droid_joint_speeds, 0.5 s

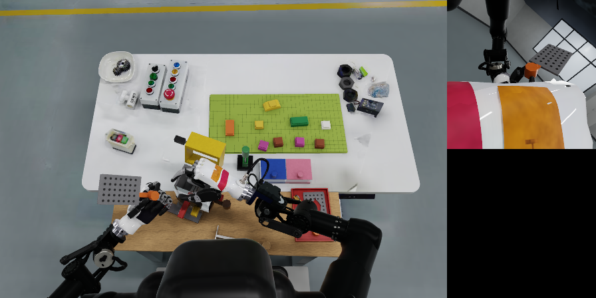R joints 48 -18 17 93 -77 -24 21, 307 109 300, -52 86 2, 63 37 68, 49, tips -72 104 182, -80 180 201, -69 120 145, -87 120 134, -108 124 127. L joints 10 41 -58 -103 10 -37 -19, 288 176 309, 2 -30 95, 79 -59 -20, 23, tips -1 142 170, 5 190 183, 17 144 132, 32 153 122, 53 161 116. Camera 19 -29 1207, 41 2 -91, 2 -100 -2

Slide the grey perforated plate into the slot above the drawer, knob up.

[-0.03, 0.22, 0.06, -0.12, -0.06, 0.00, 0.00, 0.48, 0.000, 0.000, 0.000, 0.000, 0.000, 0.000, 0.000, 0.000, 0.000, 0.000, 0.000, 0.000, 0.000, 0.000, 0.000, 0.00, 0.00, 0.00, 0.00, 0.00, 0.00, 0.00, 0.92, 0.000, 0.000, 0.000, 0.000, 0.000, 0.000, 0.000, 0.000, 0.000, 0.000, 0.000, 0.000, 0.000, 0.000, 0.000]
